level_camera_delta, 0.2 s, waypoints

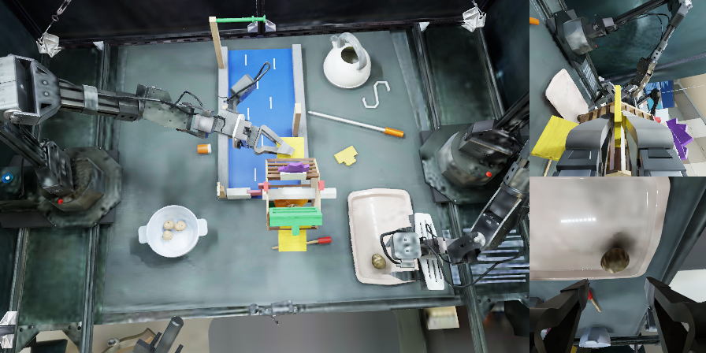R 269 902 108, -53 85 -5, 4 -3 -100, 53. L 39 751 302, 96 8 -26, 1 -96 -28, 6. Camera 970, -1 95 32, 100 1 0

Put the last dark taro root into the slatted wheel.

R503507502503498500501 L500500500501500501494
